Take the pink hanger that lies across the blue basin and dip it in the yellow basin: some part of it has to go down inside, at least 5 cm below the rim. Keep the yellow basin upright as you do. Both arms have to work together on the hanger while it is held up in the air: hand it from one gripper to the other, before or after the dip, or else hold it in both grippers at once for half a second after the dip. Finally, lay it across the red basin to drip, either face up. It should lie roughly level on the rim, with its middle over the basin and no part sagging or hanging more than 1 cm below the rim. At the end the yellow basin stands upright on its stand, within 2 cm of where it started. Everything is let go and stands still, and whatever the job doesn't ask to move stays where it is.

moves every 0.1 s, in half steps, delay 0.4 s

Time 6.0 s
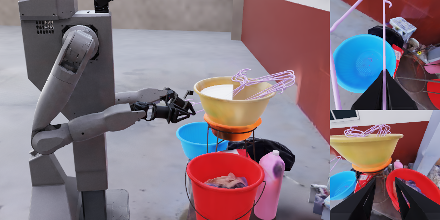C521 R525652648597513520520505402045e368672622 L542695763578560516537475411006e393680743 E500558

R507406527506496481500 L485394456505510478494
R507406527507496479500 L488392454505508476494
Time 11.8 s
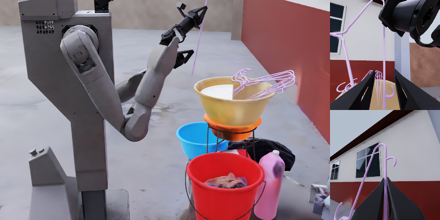C521 R545538685573439531545509411006e461666640 L529590687581448474467497405046e410679752 E500558

R542494451502468488494 L490534549505498511500
R549496446501472490494 L492532547504498513500
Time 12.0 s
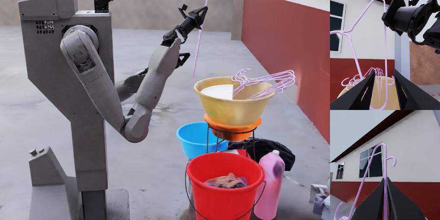C521 R546538685569437536551507415006e462666636 L525594690582450474468497405046e404679756 E500558

R551496444501476492494 L492532547504498513500e458492529
R549500444501478492494 L490530547505498511500e456490527
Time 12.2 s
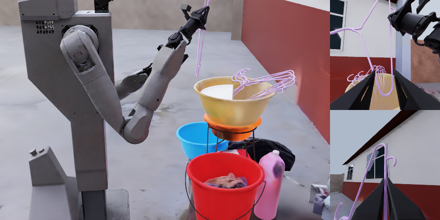C521 R548538682561434544562505422006e463666632 L524597696584453474469497405046e399678760 E500558

R550502442503480492494 L490532547504498513500
R545520447503484494494 L490534545506500513500
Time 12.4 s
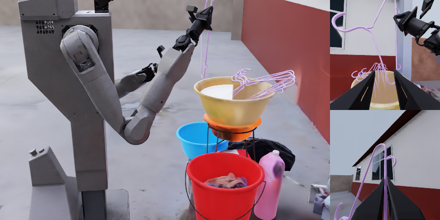C521 R552537677553431550571503430006e466664628 L523600700586456474470497405046e395677763 E500558

R540534455501486494494 L490532547507498511500
R528554471501490496494 L490530545505498511500
